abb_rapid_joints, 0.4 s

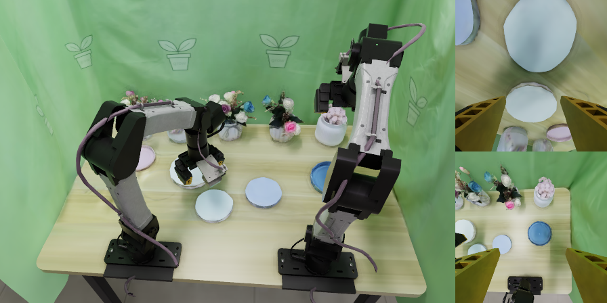R joints -13 77 97 -83 -6 -12, 274 -275 302, 47 1 -88, 1 -100 0, 94. L joints -30 89 61 -60 0 110, 232 97 75, 2 -1 -100, -65 76 -2, 81. Camera -392 -39 823, 69 6 -72, 7 -100 -2
T_ROB_R: MoveAbsJ [-12.9,76.9,97.2,-83.4,-6.0,-11.8], vmax, fine, tool0;
T_ROB_R: g_MoveTo 94.0;
T_ROB_L: MoveAbsJ [-30.1,89.4,60.8,-60.4,0.4,109.9], vmax, fine, tool0;
T_ROB_L: g_MoveTo 81.2;

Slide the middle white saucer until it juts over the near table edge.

T_ROB_L: MoveAbsJ [-32.8,90.2,58.5,-58.8,0.5,115.6], vmax, fine, tool0;
T_ROB_L: g_MoveTo 80.5;
